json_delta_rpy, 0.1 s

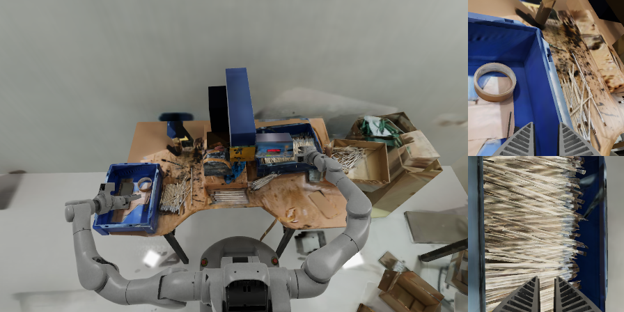R 790 -377 148, 73 13 -67, 66 6 74, 16. L 488 544 179, 53 -43 -73, -22 -90 38, 25. Camera -131 34 1445, 56 -1 -83, -2 -100 0

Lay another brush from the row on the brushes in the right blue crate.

{"right": {"position": {"x": -11.2, "y": -1.6, "z": 2.0}}, "left": {"grip": 0.22}}
